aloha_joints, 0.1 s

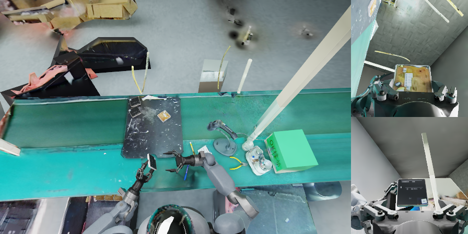R joints -45 60 -5 81 54 11 -73, 382 35 211, -5 95 32, 99 9 -13, 103. L joints 88 -29 -4 -123 -142 3 36, 376 107 235, 80 -58 18, 7 38 92, 80. Camera 67 -23 1329, 48 -3 -88, -8 -100 -1
[1.542, -0.513, -0.069, -2.153, -2.479, 0.045, 0.635, 0.78, -0.778, 1.052, -0.081, 1.413, 0.949, 0.193, -1.277, 1.00]

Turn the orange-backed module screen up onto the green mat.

[1.550, -0.518, -0.066, -2.159, -2.487, 0.045, 0.639, 0.65, -0.773, 1.052, -0.088, 1.420, 0.949, 0.194, -1.271, 1.00]
